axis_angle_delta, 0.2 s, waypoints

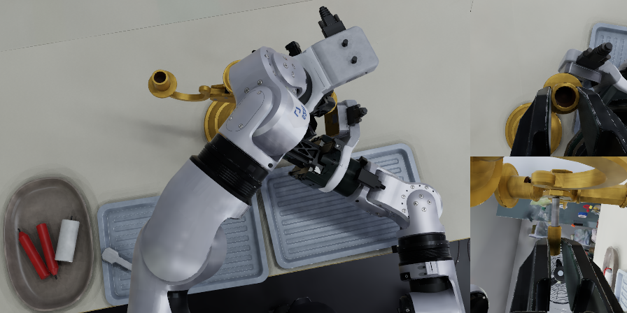R 323 -25 129, 55 78 30, 15 26 -95, 10. L 347 -97 161, 11 -50 -86, -97 -23 0, 20. Camera 142 50 822, 22 -4 -97, -19 -98 0

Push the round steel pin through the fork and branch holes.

right position: 0.2 -0.7 0.0; rotation: 0.11 0.68 0.73 4.6; gripper: 0.0
left position: 0.0 0.0 0.0; rotation: 0.31 0.91 0.28 0.1; gripper: 0.7
